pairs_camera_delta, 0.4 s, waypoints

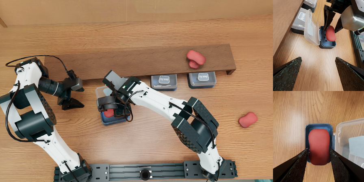R -86 81 870, -33 42 85, -22 -90 36, 50. L -236 28 855, 74 33 59, 17 76 -63, 81. Camera 903, -1 -35 -94

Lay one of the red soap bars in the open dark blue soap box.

R: position x=+2 y=+11 z=+24 rotation rx=+0.0 ry=+0.2 rz=+1.2 grip=-4 | L: position x=+1 y=+1 z=+0 rotation rx=+0.3 ry=-0.2 rz=+0.2 grip=-1
